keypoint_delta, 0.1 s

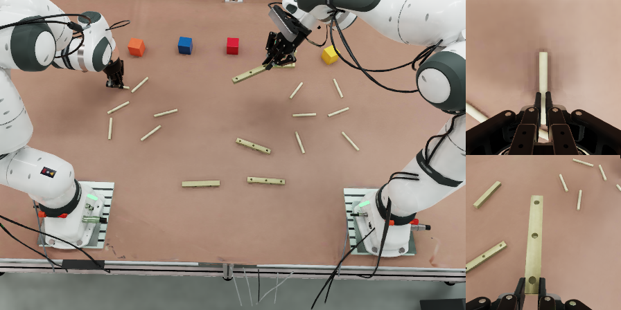R 131 927 740, -54 79 -29, -47 0 88, 17. L -430 1152 810, 0 100 -1, 19 1 98, 8. Camera 1169, 1 91 40, 100 -2 0

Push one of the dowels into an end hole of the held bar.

R500500500492500515508500485 L504457499506499492508500507
